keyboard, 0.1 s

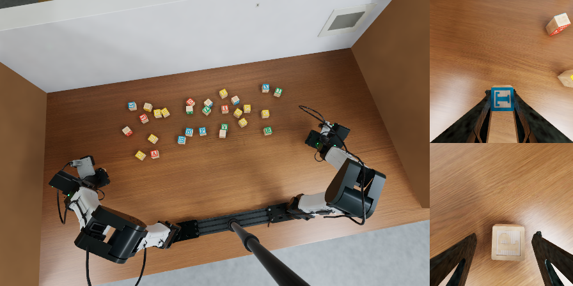R 475 931 296, 22 83 51, 91 1 -40, 69. L -479 882 127, -20 85 49, 92 -1 39, 29. Camera 952, 0 96 28, 100 0 0

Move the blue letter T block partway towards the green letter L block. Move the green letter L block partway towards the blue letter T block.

R> z2 L> x29
